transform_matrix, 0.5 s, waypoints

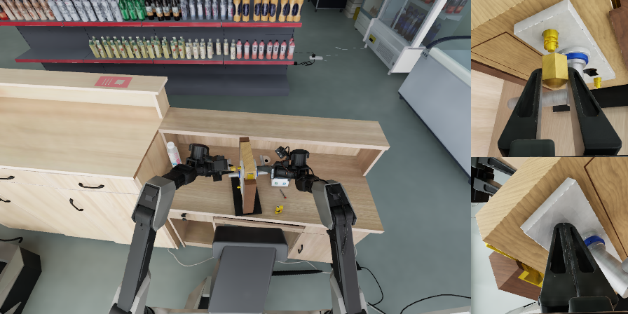R 510 -86 281, 32 93 -20, 77 -37 -52, 0. L 500 35 285, 36 -83 -44, -85 -10 -51, 19. Camera -59 5 1013, 65 1 -76, 1 -100 0
right matrix: 0.557 0.767 0.318 0.510 -0.015 -0.374 0.927 -0.086 0.830 -0.521 -0.197 0.281; gripper: 0.000
left matrix: -0.381 -0.852 0.359 0.500 -0.555 -0.099 -0.826 0.035 0.740 -0.513 -0.435 0.285; gripper: 0.019

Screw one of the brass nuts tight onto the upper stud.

right matrix: 0.561 0.771 0.302 0.506 -0.007 -0.360 0.933 -0.080 0.828 -0.526 -0.197 0.282
left matrix: -0.374 -0.855 0.359 0.502 -0.557 -0.102 -0.824 0.031 0.741 -0.508 -0.438 0.283; gripper: 0.000
